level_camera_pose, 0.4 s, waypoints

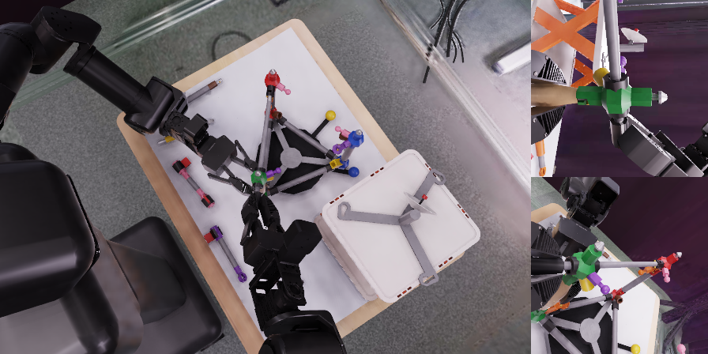R -16 868 171, -19 51 84, 86 50 -11, 18. L -9 948 219, 79 0 -61, -61 1 -79, 22. Camera 1102, 0 97 25, 100 0 0
R496717293481551584586550489018 L498737305579500439439501421022

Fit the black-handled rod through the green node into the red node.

R496717295481551584586550489000 L498737305579499439439501421000
